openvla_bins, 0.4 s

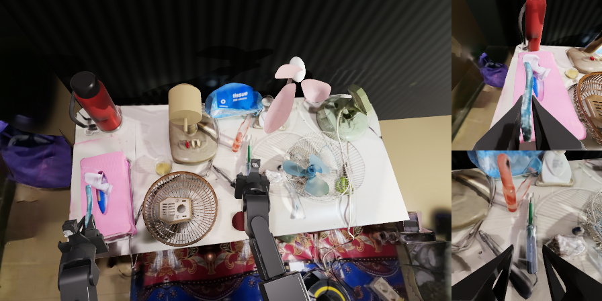R 76 84 963, -4 -40 92, 100 5 6, 48. L -371 187 792, -21 -63 74, 98 -15 15, 15. Camera 967, 8 -36 -93

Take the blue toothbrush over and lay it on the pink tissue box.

128 128 128 128 128 128 121 125 130 133 129 125 120 23
